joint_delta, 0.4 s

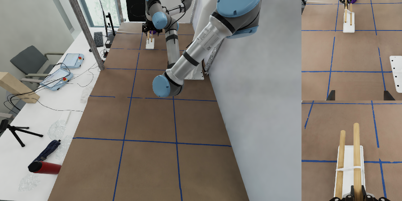R joints 68 -90 98 -54 148 -41, 476 -502 172, 0 40 -92, 100 0 0, 16. L joints -52 -134 -124 -74 -137 22, 411 101 437, -1 -42 -91, -100 2 0, 87. Camera 380 1056 917, 3 -57 -82, -100 -4 -1

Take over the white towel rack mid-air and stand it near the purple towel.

R551442472552541455484 L500500500500500500501
